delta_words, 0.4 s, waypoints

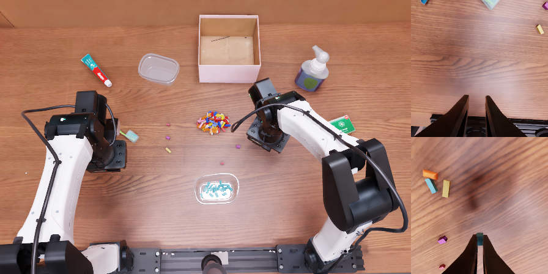R 162 862 289, -1 100 0, 85 1 -53, 5. L -232 769 201, 1 100 -1, 100 -1 6, 19. Camera 909, 0 94 34, 100 0 0

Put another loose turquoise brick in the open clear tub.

R up 15 away 2 tipaway 2 tipleft 1 close 3 L right 0 tipaway 0 open 1
